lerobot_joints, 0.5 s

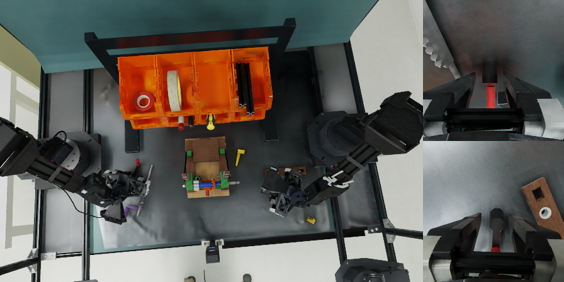R joints 48 5 49 -37 36 106, -159 -227 22, 18 32 -93, 88 -48 0, 34. L joints -40 3 54 32 47 44, -70 258 20, 39 -14 -91, 32 95 -1, 34. Camera -198 -10 1043, 22 -1 -98, -8 -100 0
{"right_j1.pos": 47.6, "right_j2.pos": 5.2, "right_j3.pos": 48.6, "right_j4.pos": -36.5, "right_j5.pos": 36.1, "right_j6.pos": 106.3, "right_grip.pos": 61, "left_j1.pos": -39.9, "left_j2.pos": 2.6, "left_j3.pos": 54.1, "left_j4.pos": 32.4, "left_j5.pos": 47.1, "left_j6.pos": 43.7, "left_grip.pos": 60}

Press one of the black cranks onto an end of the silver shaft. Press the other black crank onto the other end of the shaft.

{"right_j1.pos": 47.6, "right_j2.pos": 5.2, "right_j3.pos": 48.7, "right_j4.pos": -36.7, "right_j5.pos": 36.1, "right_j6.pos": 107.0, "right_grip.pos": 0, "left_j1.pos": -39.9, "left_j2.pos": 2.6, "left_j3.pos": 54.3, "left_j4.pos": 32.6, "left_j5.pos": 47.0, "left_j6.pos": 43.5, "left_grip.pos": 0}
